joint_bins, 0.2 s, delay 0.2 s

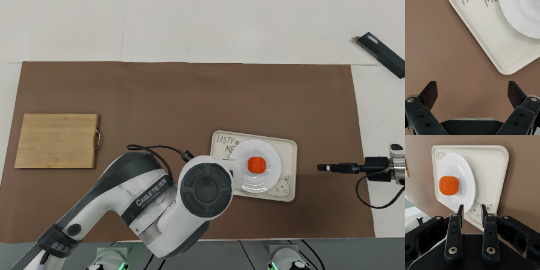R joints 0 -3 -25 -130 40 104 -43, 449 -448 143, 1 69 -72, -1 -72 -69, 31. L joints -31 9 -17 -104 5 115 -4, 447 -9 185, 3 1 -100, -69 -72 -3, 88. Camera 473 0 757, 15 -2 -99, 0 -100 2

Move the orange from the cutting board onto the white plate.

128 128 128 128 128 128 128 93 128 128 128 128 128 128 128 255
